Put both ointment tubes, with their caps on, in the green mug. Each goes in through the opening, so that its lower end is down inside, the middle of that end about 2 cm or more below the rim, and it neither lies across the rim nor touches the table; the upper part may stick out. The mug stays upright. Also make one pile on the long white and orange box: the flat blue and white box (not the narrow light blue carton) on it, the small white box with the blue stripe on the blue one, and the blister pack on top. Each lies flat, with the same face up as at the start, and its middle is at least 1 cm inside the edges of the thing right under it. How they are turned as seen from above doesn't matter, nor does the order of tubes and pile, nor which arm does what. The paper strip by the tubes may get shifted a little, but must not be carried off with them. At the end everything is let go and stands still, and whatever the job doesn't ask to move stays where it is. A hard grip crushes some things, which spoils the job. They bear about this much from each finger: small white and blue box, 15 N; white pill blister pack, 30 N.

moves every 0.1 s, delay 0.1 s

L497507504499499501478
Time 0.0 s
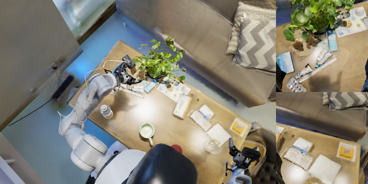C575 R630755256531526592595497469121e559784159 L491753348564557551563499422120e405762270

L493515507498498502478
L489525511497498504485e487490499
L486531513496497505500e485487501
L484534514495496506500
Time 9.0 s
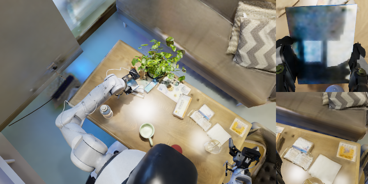C575 R630755256531526592595497469121e559784159 L484813342532592522557500418075e405757277

L534498485500504500490
L535499485500504499490
L536500486500504499490
L536500487501503500490e519503512
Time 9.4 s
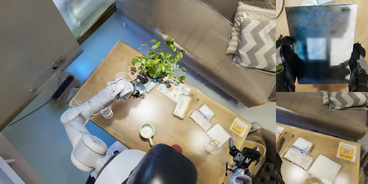C575 R630755256531526592595497469121e559784159 L495813336533592520553500415075e410758280

L536500487e519501514
L535500488501503500490
L536501488500503500490
L536501489
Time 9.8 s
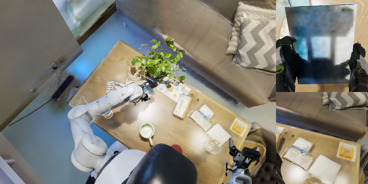C575 R630755256531526592595497469121e559784159 L509813331533592520551500414075e418760284

L536502490e526501511
L536502491500502500490e525499512
L536502492
L537502492
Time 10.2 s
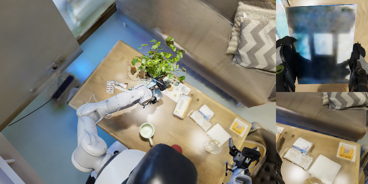C575 R630755256531526592595497469121e559784159 L523814327533592519550500413075e429762287

L536503492
L536503492e529497507
L536504493e530495508
L536503494
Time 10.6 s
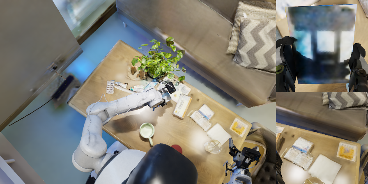C575 R630755256531526592595497469121e559784159 L537816323534592519549500413075e441763288

L537504494501499500490
L537504495
L537504494
L536503495
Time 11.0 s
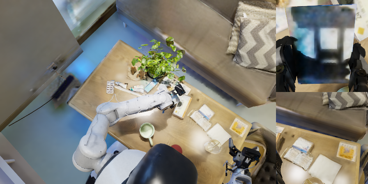C575 R630755256531526592595497469121e559784159 L551818321533592519550500413075e454762288

L536504494500499500490e534490499
L535505495e534489498
L521503498
L517506498
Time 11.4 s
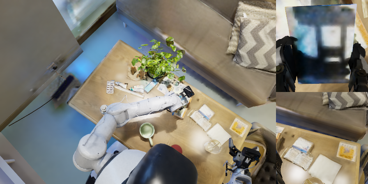C575 R630755256531526592595497469121e559784159 L565819318533592519551499414075e467759287

L518510499
L520509497501500500490
L512505499
L506507500
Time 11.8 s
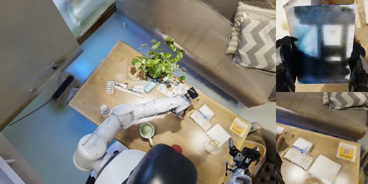C575 R630755256531526592595497469121e559784159 L571823317533592520551500414075e474758285

L503510501
L502510500
L502509500
L502508500
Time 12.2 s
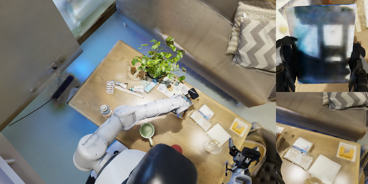C575 R630755256531526592595497469121e559784159 L573826317533592520552500414075e476758283

L501507500
L501506500
L502507500
L502507499
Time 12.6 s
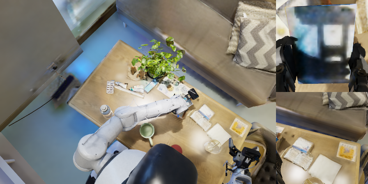C575 R630755256531526592595497469121e559784159 L573829317533592520552500414075e478758282

L501504500
hold
hold
hold
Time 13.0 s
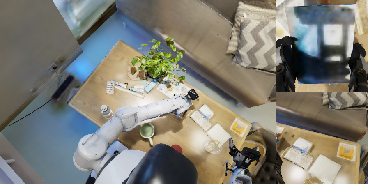C575 R630755256531526592595497469121e559784159 L573830317533592520552500414075e478758282

hold
L500500500500500500520
L500499500500500500520
L500499500500500500515
hold
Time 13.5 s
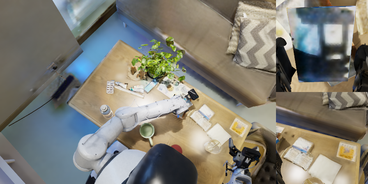C575 R630755256531526592595497469121e559784159 L573830317533592520552500414092e478758282

hold
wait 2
R499504503499501501500 L500491501
R498508506497502501500 L499483501
R497512511496502502500 L492475501500498500500
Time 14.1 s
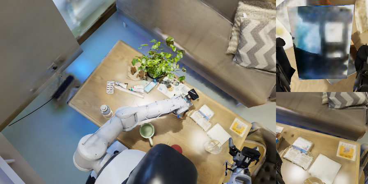C575 R631757256532527591595498468121e559784160 L573828316533592520551500414093e477758283

R496514513495502503500 L484472501500496500500
R495516514495503503500 L475477502500495500500
R495516514495503503500 L470483501499494500500
R495516515495502504500 L466489502499493501500
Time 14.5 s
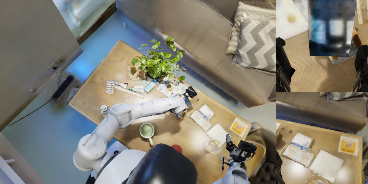C575 R629762261535535587593498463121e559784163 L566818317531593522556500417093e470758286

R496515515494502503500 L466491502499493501500
R496515515494503503500 L465493502499493501500
R495515515495503503500 L464493502499493501500e467496513
R495516515495503503500 L464494503498493501500e467492514
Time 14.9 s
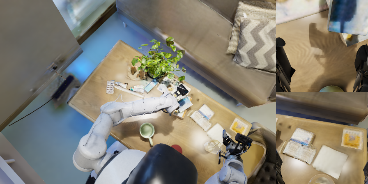C575 R628769266537543582591499459121e559785167 L552814318527593523565500424093e458760290

R495516514495502503500 L464493505499494501500
R495516514495502504500 L465493505499493501500
R496516514495503504500 L464495503498493501500
R496515515495503503500 L465495505498493501500e469489508
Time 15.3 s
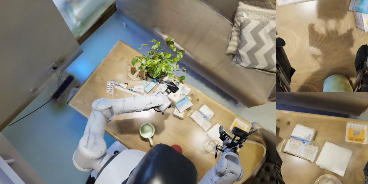C575 R627776271538551577590500455121e560785171 L538811320523594524572500431093e445757294

R495515515494503503500 L464495506498493501500e469486509
R495516515494503503500e507498511 L464494509500493501500
R495515515495502503500e508498510 L465495508499492501500
R496516514495502503500 L465497507498492501500
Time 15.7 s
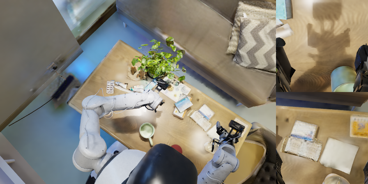C575 R625782276539559571587501451121e561784177 L523809323519595524579500438093e434753296

R497516514495503503500 L465496508498492501500
R495516514495503504500 L464497509498492502500e472484503
R495516514494503504500 L464497510498492502500e473481503
R496515514494503503500 L464497513499493501500
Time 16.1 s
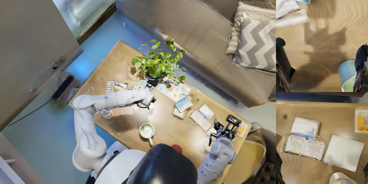C575 R624789281539566564585501447121e562783182 L509808326515596523585499448093e423749296

R496515515495502503500 L465497512498492501500
R496515515495502504500 L464500511498492501500
R496516514495503504500 L465500511498492501500
R495515514495503504500 L465501511498492501500e477484496
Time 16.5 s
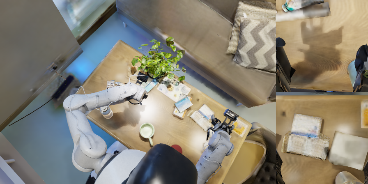C575 R623795286539572557583501444121e563782189 L495807331511597522590499457093e413744295

R495516514495503504500e505494515 L465502512498492501500e478483496
R496515515495503503500e506493515 L463503513499492502500
R497516514494502503500 L464505512498492501500
R496515514495502504500 L464506512498492501500
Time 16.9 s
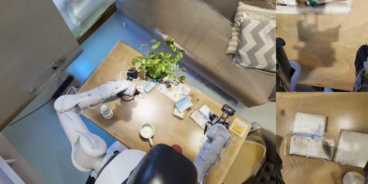C575 R621802292537578550580501440121e564780195 L482807335508598521594499467093e405739292

R496515514495503504500 L464507513498491501500
R496515514495503504500 L464509512499491501500
R495515514495503504500 L464510512499492501500
R496515514495503504500 L465512511498492501500
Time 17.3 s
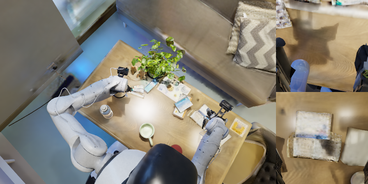C575 R620808297535583543577501437121e565777202 L469810340505598519598499478093e399735289

R496515514495503504500 L465513512498492501500
R496515514495503504500 L465514512499492501500
R496515514496503504500 L465514512499492501500
R498509509498501502500 L478509507499495500500
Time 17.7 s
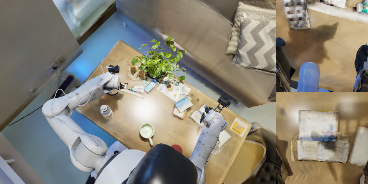C575 R618815302531588536574501433121e565772209 L456815345502598518599500489093e395733286

R499508506498501501500 L481509506499496500500
R499509506497502502500 L482509506499495500500
R498510507497502502500 L479510507499495501500
R499505506 L487506504
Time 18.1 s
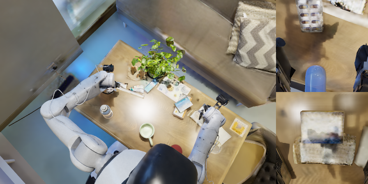C575 R617819304530590532573500431121e566769214 L448818347501599517600500495093e393732285

R499505503 L491507503500498500500
R500506502499501501500 L493509503
R500506502 L493510502499498500500
R500504502 L494508501
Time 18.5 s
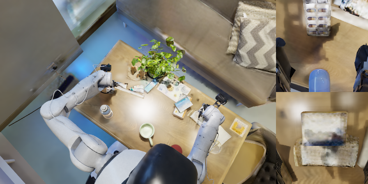C575 R617821306529591530572500431121e566768216 L444821349500599517600500497093e393732284

R499503502 L495507501
R499503501 L496506501500499500500
R499503502 L496507500e501507497
R500504502 L496506500500498500500e501507497
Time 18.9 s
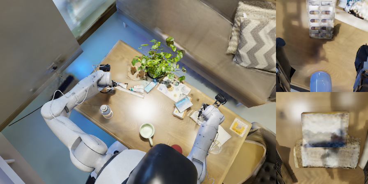C575 R617823306529591530572500431121e566767216 L443823349500599516600500498093e393734284

R499503501500500501500 L497505500
L497503500
L499502500
hold
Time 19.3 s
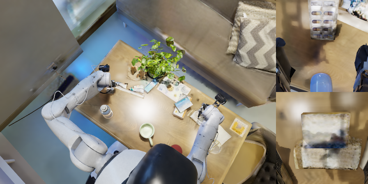C575 R617824306529591530572500430121e566767217 L442824349500599516600500500093e393735283

hold
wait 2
R504509502 L500509500500500500485
R507517503499500501500 L500518500499500500485
R506526501 L500527498499499500490
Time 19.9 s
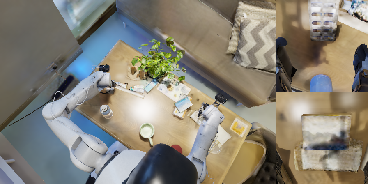C575 R618827307528591529572500431121e567766218 L442828349500599516600500500080e394737283

R503526501 L501527499
R500525499 L501524498
R500514499 L501514499
R500511500 L500511500
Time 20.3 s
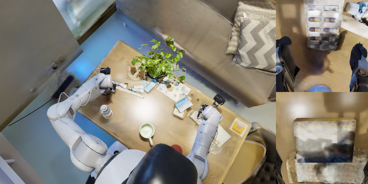C575 R619835307527592529572500431121e568763220 L442836349500599516600500501079e397742283

R500512501 L500511500
R499513500 L500512499
R500510499 L500510500
R501507500 L500508500
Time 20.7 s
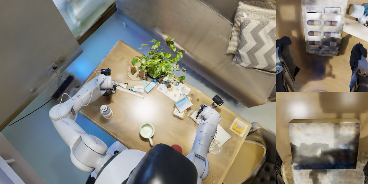C575 R619840307527592529572500431121e568762221 L442840349500599516600500501079e398745282

R500507500 L500506500
R500506500 L501506500
R500506500 L501506500
R501505501 L500506500
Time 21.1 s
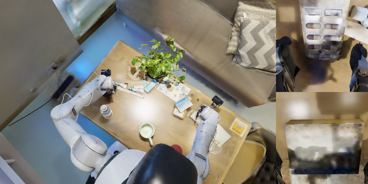C575 R619843307527592529572500431121e569761222 L442843349500599516600500501079e399746282

R500504501 L500504500
L500502500
hold
hold
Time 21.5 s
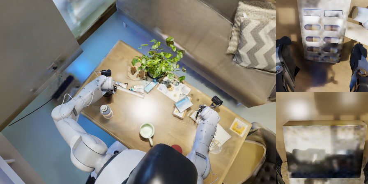C575 R619844307527592529572500431121e569760223 L442844349500599516600500501079e400747282

hold
R500501500 L500502500
R500502500 L500503500
R500503500 L500503500
R500503500 L500502500
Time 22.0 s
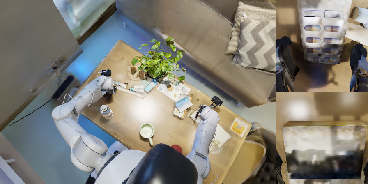C575 R619844307528592529572500431121e569759223 L442845349500599516600500501079e400747282

R500503500 L500502500
R500503500 L500503500
R500503500 L500503500
R500502500 L500504500
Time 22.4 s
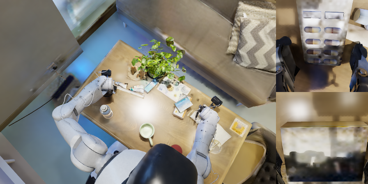C575 R619846307528592529572500431121e570758224 L442846349500599516600500501079e401748282

R500503500 L500505499
R500500500 L500500500
R500500500 L500500500500500500500
hold
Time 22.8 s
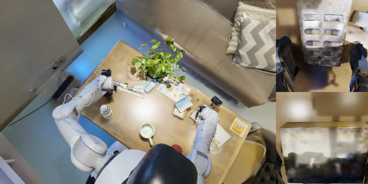C575 R619846308527592529572501431121e570757224 L442846350500599516600500501079e401748282

hold
hold
L499498500
hold
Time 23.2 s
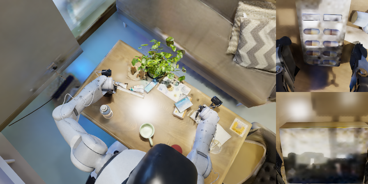C575 R619846307527592529572500431121e570757224 L442845350500599517600500501079e401748282

hold
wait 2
R500500500500500500495 L500500500500500500495
R500500500500500500495 L500500500500500500495
R500500500500500500493 L500500500500500500493
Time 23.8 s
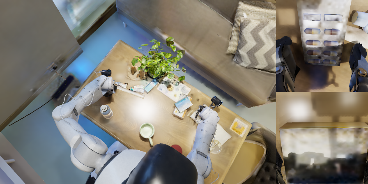C575 R619846307528592529572500431118e570757224 L442845350500599517600500501076e401748282

R500500500500500500493 L500500500500500500493
R500500500500500500493 L500500500500500500493
R500500500500500500493 L500500500500500500493
R500500500500500500493 L500500500500500500493
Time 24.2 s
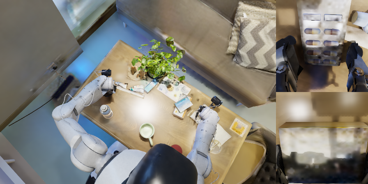C575 R619846307528592529572500431110e570757224 L442845350500599517600500501067e401748282

R500500500500500500493 L500500500500500500493
R500501500500500500495 L500500500500500500493
R500501500500500500495 L500500500500500500493
R500501499500500500506 L500500500500500500493
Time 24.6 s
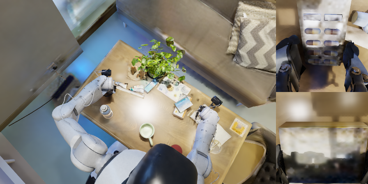C575 R619846308528592529572500431109e570757224 L442845350500599517600500501059e401748282

L500500500500500500493
L500500500500500500495
L500500500500500500495
R500491499 L500491500500500500506
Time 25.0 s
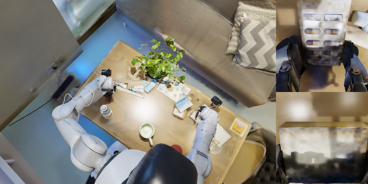C575 R619846308528591529572500431109e570758224 L442845350500599517600500501058e400747282

R500482499 L500481500
R502469502 L500470501
R502462502 L500464501
R502474502 L500476501
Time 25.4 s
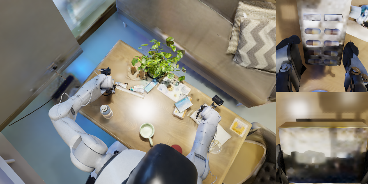C575 R618838307527592528572500431109e568762221 L442837349500599516600500501058e398743282

R502490501 L500492501
hold
hold
R502498501
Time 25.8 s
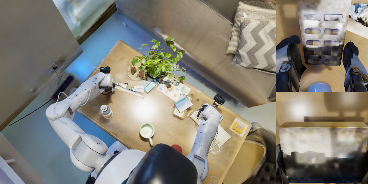C575 R619834307527592529572501431109e568764219 L442832350500599517600500501058e396740283

R502499501
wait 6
R498491500 L507495497500502500500
R497483500 L513490494500505500500
R493473503501498500500 L521483492500508500500
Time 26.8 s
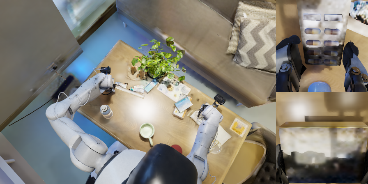C575 R619832307528592529572500431109e567764219 L444832349500599516600500499058e396740283

R490470503500497500500 L524479491500509500500
R482471506501495499500 L528478490501510500500
R475476507501494499500 L528479489501510500500
R467484508500493500500 L529480488500510500500
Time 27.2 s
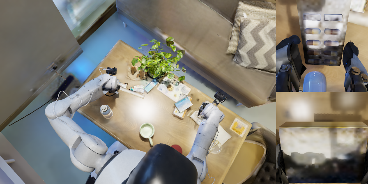C575 R614820309527591530575500434109e566766218 L453825344502599516599500487058e396738285

R466489509500493500500 L529481489500510500500
R464494510500493500500 L530482489501511499500
R463497509500493501500 L531483488501511499500
R462499509500492501500 L531484487500511500500
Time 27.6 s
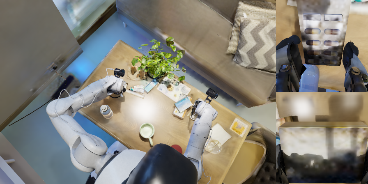C575 R601816312524591532581500441109e561767218 L464818339504599515596501473058e398737287

R463500509500492500500 L532484487500511499500
R463502508500493500500 L533486487500511499500
R463503508500493501500 L532487487500511500500
R476502505500496501500e500501499 L521492492501507499500
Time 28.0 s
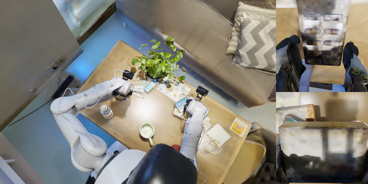C575 R587816316521591535586500449109e556768218 L476813334506599514591500459058e402739290

R480505504500496500500e503501498 L519493494501507499500
R483508504500496499500 L519495492500507500500
R480509505500496500500 L521494491500507500500e511496510
R486507502 L513495496501504500500e505492509
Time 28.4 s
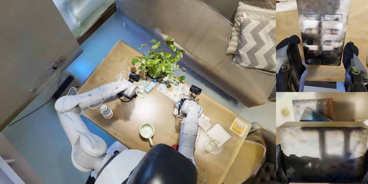C575 R579818318519591536589500454109e555769218 L484811329508599513586500449058e406740293

R491509501 L510495498501504500500
R494511500 L510496497500504499500
R494512499e506501498 L510497496500504499500
R495510500e508500498 L508497497
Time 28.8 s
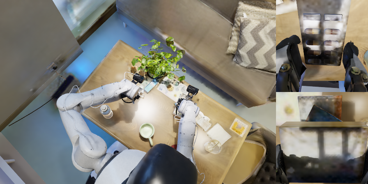C575 R576821318519591537589500455109e554769218 L487810329509599513584500445058e408739295

R499507500 L507498497501503500500e504492507
R498505500 L507498498e504490508
R497506500500499501500 L505497499501502501500
R496507500 L506497499500502500500
